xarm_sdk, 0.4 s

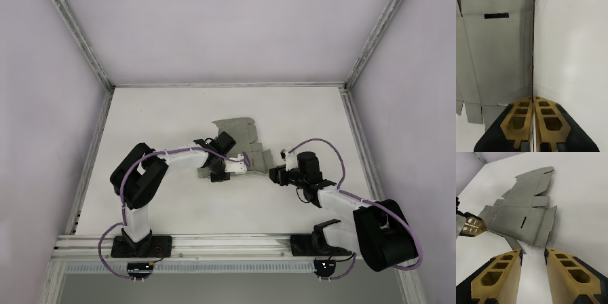R 266 -169 65, 58 51 -63, 40 -86 -32, 32. L 265 20 30, 10 -28 -95, -99 -8 -8, 1. Camera -157 11 955, 49 0 -87, -1 -100 0
right.set_servo_cartesian([266.4, -169.1, 64.9, -153.1, -44.9, 5.4])
right.set_gripper_position(289)
left.set_servo_cartesian([264.7, 19.9, 30.5, -175.0, -16.6, -86.7])
left.set_gripper_position(13)

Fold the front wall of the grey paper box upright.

right.set_servo_cartesian([268.5, -164.4, 77.3, -158.2, -48.1, 25.8])
right.set_gripper_position(291)
left.set_servo_cartesian([253.2, 29.5, 25.5, -180.4, -14.0, -87.8])
left.set_gripper_position(0)
